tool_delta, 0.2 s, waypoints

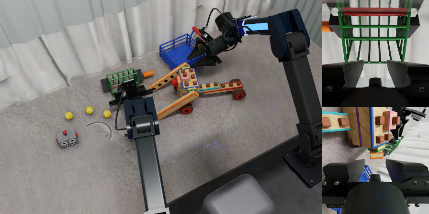R 118 894 873, -79 60 -10, -60 -80 -8, 46. L -145 953 814, -36 -3 93, -93 1 -36, 43. Camera 1037, 0 81 59, 100 1 0

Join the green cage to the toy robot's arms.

R500500498500500500499 L508499500501500501499
